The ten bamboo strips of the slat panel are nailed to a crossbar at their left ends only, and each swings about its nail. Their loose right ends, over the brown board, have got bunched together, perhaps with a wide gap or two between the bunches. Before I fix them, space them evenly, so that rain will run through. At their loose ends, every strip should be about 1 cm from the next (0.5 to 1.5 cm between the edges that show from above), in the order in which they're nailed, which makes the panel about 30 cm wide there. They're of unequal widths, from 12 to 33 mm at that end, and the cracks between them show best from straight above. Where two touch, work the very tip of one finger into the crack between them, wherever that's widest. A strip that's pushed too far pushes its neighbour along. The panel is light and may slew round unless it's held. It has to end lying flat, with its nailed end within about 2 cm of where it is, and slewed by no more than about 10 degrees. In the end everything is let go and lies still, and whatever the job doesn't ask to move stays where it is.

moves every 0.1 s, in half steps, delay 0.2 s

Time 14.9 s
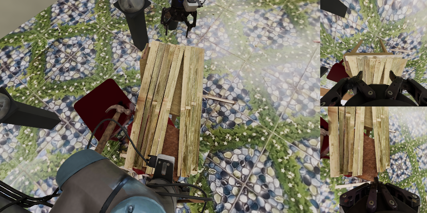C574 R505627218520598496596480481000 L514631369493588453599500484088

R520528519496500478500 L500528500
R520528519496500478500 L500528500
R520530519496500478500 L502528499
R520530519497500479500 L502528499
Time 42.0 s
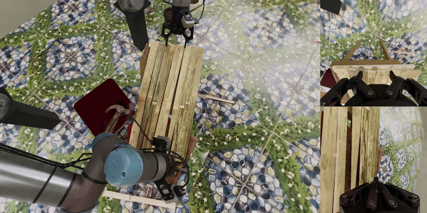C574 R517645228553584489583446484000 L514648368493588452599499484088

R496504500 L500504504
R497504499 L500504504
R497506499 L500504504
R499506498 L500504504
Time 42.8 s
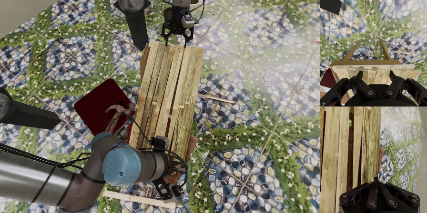C574 R516645228553584489582446484000 L514648368493588452599499484088

R498514501 L500504504
R498516501 L500504504
R498514501 L500504504
R498512501 L500504504
R498510501 L500504504
R498508501 L499504503
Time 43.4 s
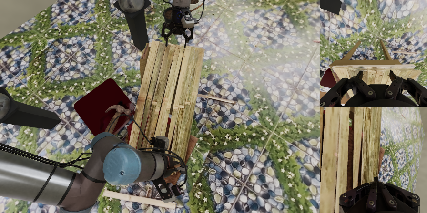C574 R516646228553584489582446484000 L514648368493588452599499484088

R498508501 L499504503
R498506501 L500504504
R498504501 L500504504
R498504501 L500504504
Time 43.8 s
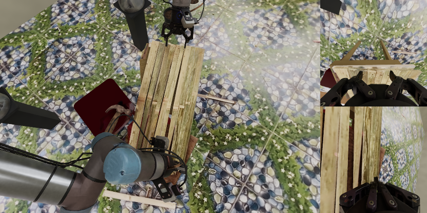C574 R516647228553584489582446484000 L514648368493588452599499484088

R498504501 L500504504
R498504501 L500504504
R498504501 L500504504
L500504504
L500504504
L499504503
L499504503
R504504500 L500504504
R511502499 L500504504
R516502497 L500504504
R521502497 L500504504
R523502498 L500504504
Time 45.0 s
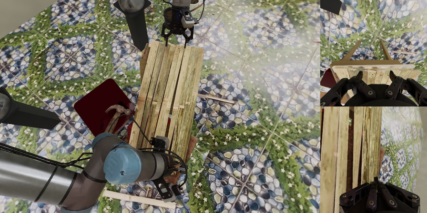C574 R516647227553584489582445484000 L514648368493588452599499484088

R523502498 L500504504
R517502498 L500504504
R513502500 L500504504
R507490501 L500504504
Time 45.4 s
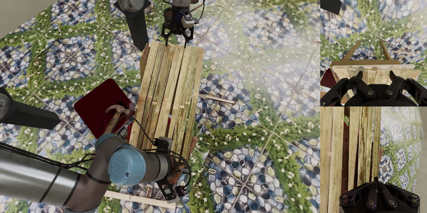C574 R519647227553584489582446484000 L514648368493588452599499484088

R505480502 L500504504
R503478501 L500504504
R493480503 L499504503
R487480504 L499504503
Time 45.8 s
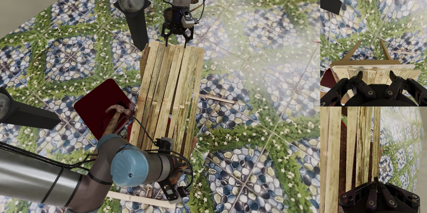C574 R520647227553584489583446484000 L514648368493588452599499484088

R480482505 L500504504
R478484504 L500504504
R477486502 L500504504
R478486500 L500504504
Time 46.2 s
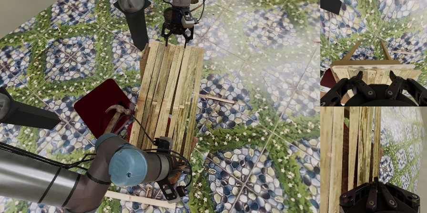C574 R518646227552585490583447483000 L514648368493588452599499484088

R480488501 L500504504
R482488500 L500504504
R485488501 L500504504
R485486501 L499504503
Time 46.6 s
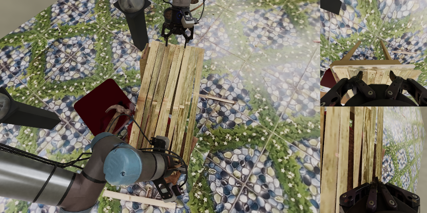C574 R515646228552585490583447483000 L514648368493588452599499484088

R487486500 L499504503
R488486499 L499504503
R491486500 L500504504
R493486499 L500504504
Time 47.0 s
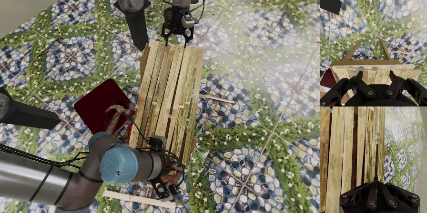C574 R513646228552585490583447483000 L514648368493588452599499484088

R496488500 L500504504
R497490499 L500504504
R499492498 L500504504
R501494497 L500504504
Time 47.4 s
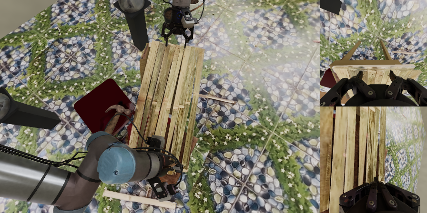C574 R512646228552585490583447483000 L514648368493588452599499484088

R502494499 L500504504
R504496498 L499504503
R502498499 L500504504
R502500499 L500504504
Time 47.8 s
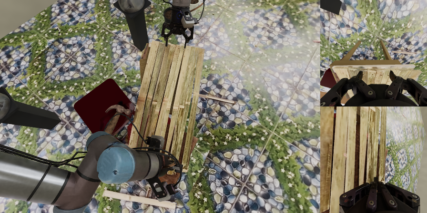C574 R512647228553584490583446483000 L514648368493588452599499484088

R502502499 L500504504
R502504499 L500504504
R502504499 L500504504
R500504500 L500504504
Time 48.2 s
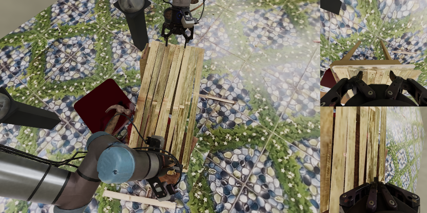C574 R512647228553584489583446484000 L514648368493588452599499484088

R500504500 L499504503
L499504503
L499504503
L500504504
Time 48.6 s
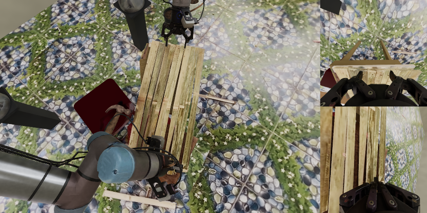C574 R512647228553584489582446484000 L514648368493588452599499484088

L500504504
L500504504
L500504504
L500504504
L500504504
L499504503
L500504504
L499504503
L500504504
R508504498 L500504504
R516504497 L500504504
R516504497 L500504504
R513504498 L500504504
R508492498 L500504504
R504480500 L499504503
R503478501 L499504503
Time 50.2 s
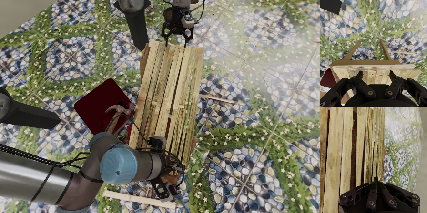C574 R514647228554584489582445484000 L514648368493588452599499484088

R490480503 L499504503
R478480504 L500504504
R468482507 L500504504
R461484506 L500504504
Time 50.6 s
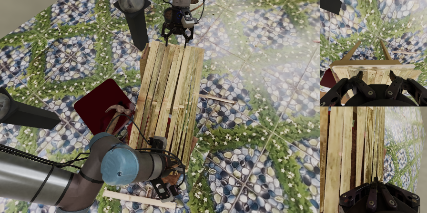C574 R513647228552585490583447483000 L514648368493588452599499484088

R455486504 L500504504
R462486503 L499504503
R460486504 L499504503
R460486504 L499504503
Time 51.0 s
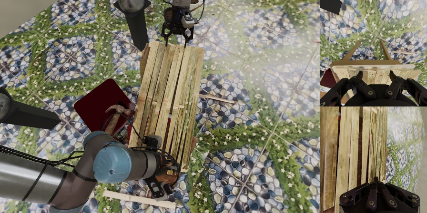C574 R509646229552585490583447483000 L514648368493588452599499484088

R458488505 L500504504
R455488504 L500504504
R453488505 L500504504
R460488504 L500504504
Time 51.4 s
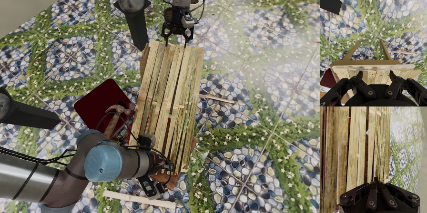C574 R504646229552585490583447483000 L514648368493588452599499484088

R460488504 L500504504
R460488504 L499504503
R457488503 L499504503
R455488504 L499504503
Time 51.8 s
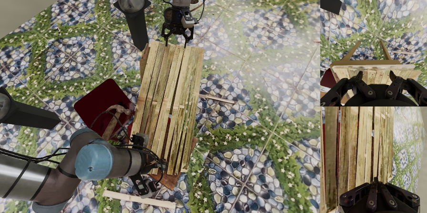C574 R498646230552585490583447483000 L514648368493588452599499484088

R453488505 L500504504
R460488504 L500504504
R470492503 L500504504
R482494500 L500504504
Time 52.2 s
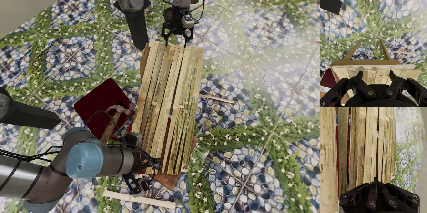C574 R493646231552585490583447483000 L514648368493588452599499484088

R491496500 L500504504
R497496499 L500504504
R501498497 L499504503
R501500497 L499504503
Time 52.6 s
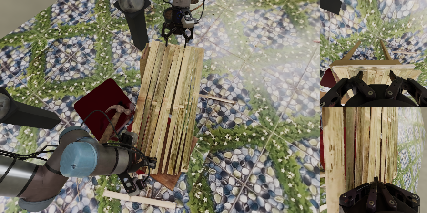C574 R490647231552585490583447483000 L514648368493588452599499484088

R504500498 L500504504
R505502497 L500504504
R512502497 L500504504
R518500496 L500504504
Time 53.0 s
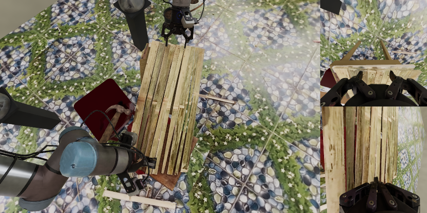C574 R490647231553584489583446484000 L514648368493588452599499484088

R516500497 L500504504
R514498497 L500504504
R509486500 L499504503
R507472501 L499504503
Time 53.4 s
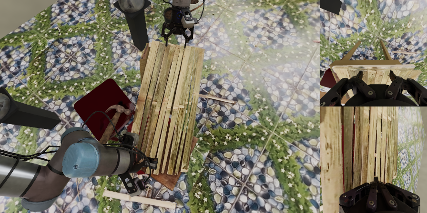C574 R491647231553584489583446484000 L514648368493588452599499484088

R493472503 L500504504
R481474502 L500504504
R470476503 L500504504
R461484506 L500504504
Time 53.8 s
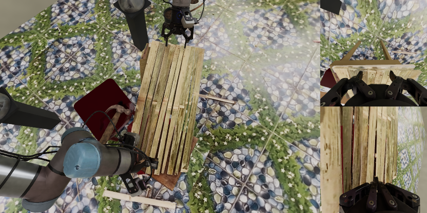C574 R491647231552584490583447483000 L514648368493588452599499484088

R457486503 L500504504
R455488504 L499504503
R453488505 L499504503
R453488505 L500504504
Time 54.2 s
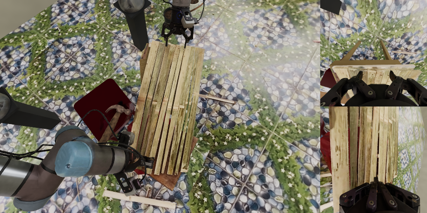C574 R487646232552585490583447483000 L514648368493588452599499484088

R453488505 L500504504
R453490505 L500504504
R453490505 L500504504
R453490505 L500504504
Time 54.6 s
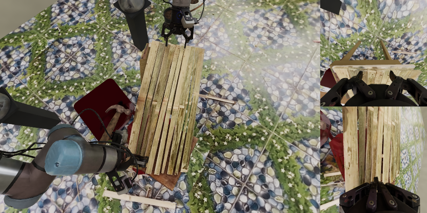C574 R481646233552585490583447483000 L514648368493588452599499484088

R453490505 L500504504
R453490505 L499504503
R453490505 L499504503
R453490505 L499504503
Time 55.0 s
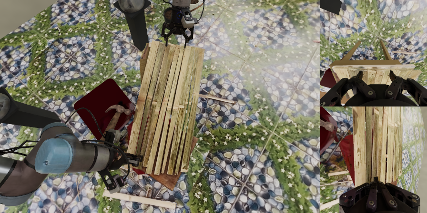C574 R475646233552585490583447483000 L514648368493588452599499484088

R453490505 L500504504
R453490505 L500504504
R466490503 L500504504
R476494501 L500504504
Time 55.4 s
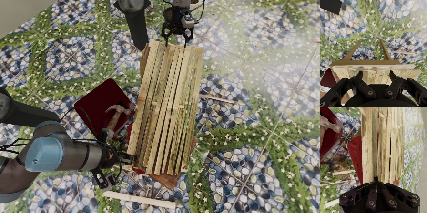C574 R469646234552585490583447483000 L514648368493588452599499484088

R488498499 L500504504
R495504498 L499504503
R499508498 L499504503
R499508498 L499504503
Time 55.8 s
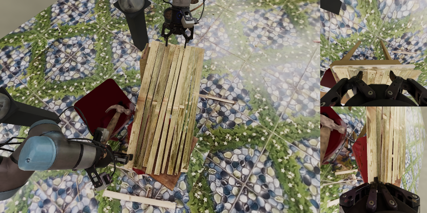C574 R465646235552584490583447483000 L514648368493588452599499484088

R499508498 L500504504
R487502502 L500504504
R475502503 L500504504
R472502502 L500504504
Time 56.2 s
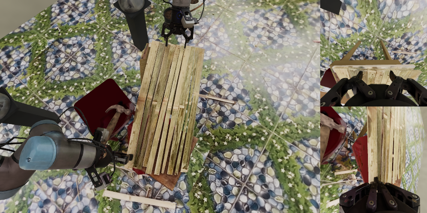C574 R465647235553584489582446484000 L514648368493588452599499484088

R464502504 L500504504
R460502504 L499504503
R462502503 L499504503
R468502502 L499504503
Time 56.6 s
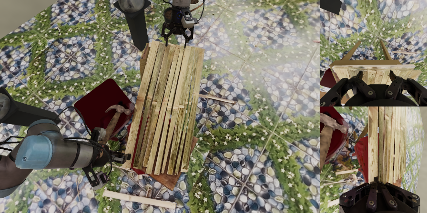C574 R463647235554584489582445484000 L514648368493588452599499484088

R479502502 L500504504
R487490500 L500504504
R491478500 L500504504
R495476498 L500504504
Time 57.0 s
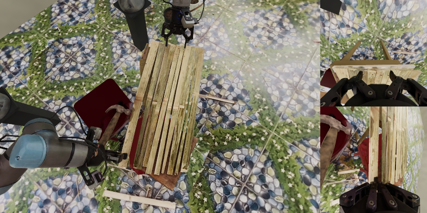C574 R459647236554584489582445484000 L514648368493588452599499484088

R509478496 L500504504
R524480495 L499504503
R536486491 L499504503
R546488493 L499504503
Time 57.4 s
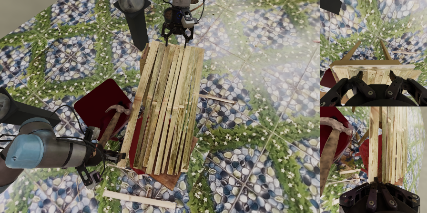C574 R458646236553584490583446483000 L514648368493588452599499484088

R541494493 L500504504
R544496494 L500504504
R546496493 L500504504
R547496492 L500504504
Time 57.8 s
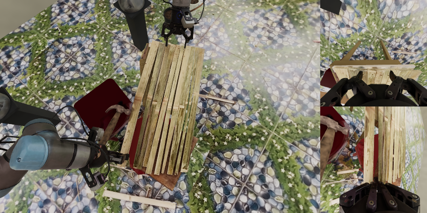C574 R462645235553584490583446483000 L514648368493588452599499484088

R550496493 L500504504
R544496494 L500504504
R531500496 L499504503
R521504497 L499504503
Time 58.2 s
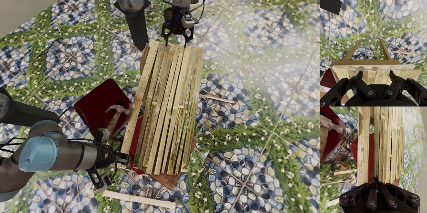C574 R468645234553584490583446483000 L514648368493588452599499484088

R513510498 L499504503
R508514498 L500504504
R505510497 L500504504
R504504498 L500504504
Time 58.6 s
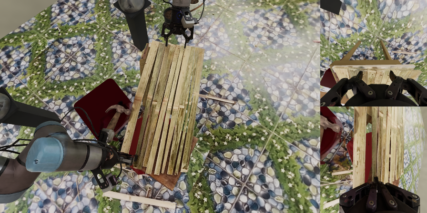C574 R470646234553584490583446483000 L514648368493588452599499484088

R489502501 L500504504
R477502502 L499504503
R465502506 L499504503
R456502506 L500504504
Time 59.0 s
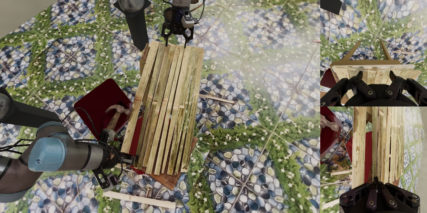C574 R471647234553584489582445484000 L514648368493588452599499484088

R464502504 L500504504
R472502502 L500504504
R482490500 L500504504
R488478499 L499504503
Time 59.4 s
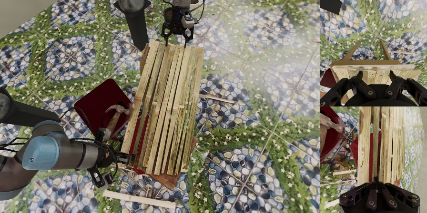C574 R467647235554584489582445484000 L514648368493588452599499484088

R493478499 L499504503
R507478497 L499504503
R522480496 L500504504
R530486494 L500504504
